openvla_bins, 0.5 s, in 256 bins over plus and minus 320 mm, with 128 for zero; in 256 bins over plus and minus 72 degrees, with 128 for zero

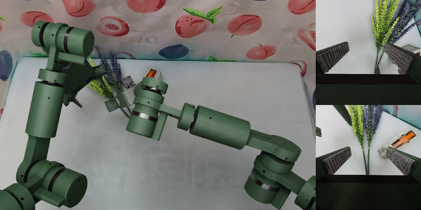R -99 -23 965, -27 5 96, 86 -43 26, 85. L -209 -31 969, 10 35 93, 75 -64 16, 85. Camera 921, 0 -46 -89

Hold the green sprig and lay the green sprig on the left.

128 128 128 128 128 128 255 142 127 131 126 130 130 255
